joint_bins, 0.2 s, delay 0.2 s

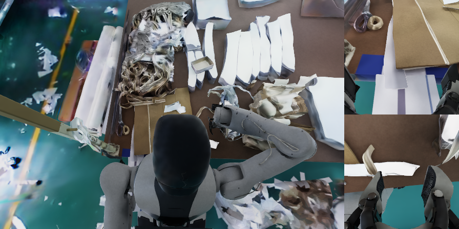R joints 68 -51 -71 -127 69 43 32, 306 -253 126, 2 -5 -100, -10 -99 4, 59. L joints 171 -96 -96 -122 92 -9 49, 99 264 71, 99 0 -17, 0 -100 1, 121. Camera 22 9 1166, 33 2 -94, 3 -100 -1

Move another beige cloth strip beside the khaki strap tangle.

122 121 132 117 153 127 104 110 128 128 128 128 128 128 128 255
